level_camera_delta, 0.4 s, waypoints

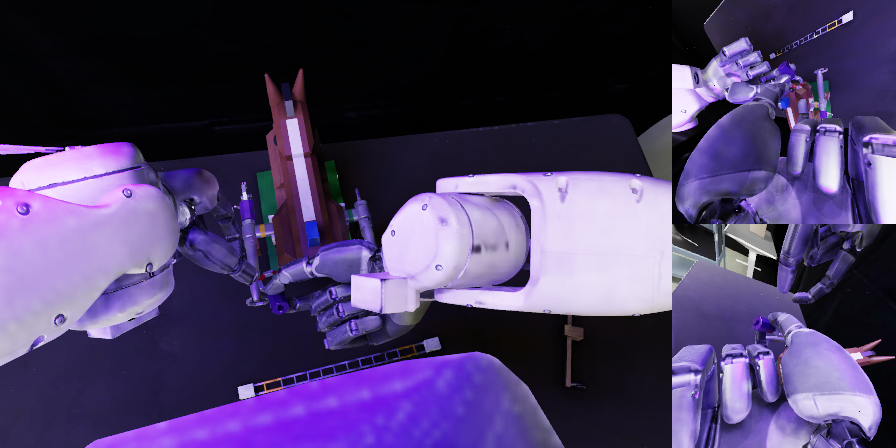R -64 567 181, -99 12 -10, -15 -92 36, 16, tips -45 -80 192, -43 -107 197, -27 -77 97, -7 -80 92, 12 -87 82. L -95 522 198, 37 89 -26, -48 42 77, 25, tips -46 75 188, -45 114 194, -27 81 96, -7 82 90, 12 88 79. Camera 798, 0 91 42, 100 0 0

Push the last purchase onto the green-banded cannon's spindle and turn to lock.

R522488510500500500484t500500500i500500500 L500501499500500500499m500500500
